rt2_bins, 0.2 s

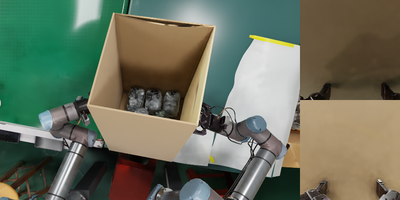R 572 -316 342, 36 91 22, 87 -24 -44, 88. L 647 29 315, 32 -86 -40, -65 10 -75, 88. Camera 689 -168 1508, -5 2 -100, 0 -100 -2

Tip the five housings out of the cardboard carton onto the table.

0 128 128 128 128 129 128 0 128 128 128 128 129 128 0
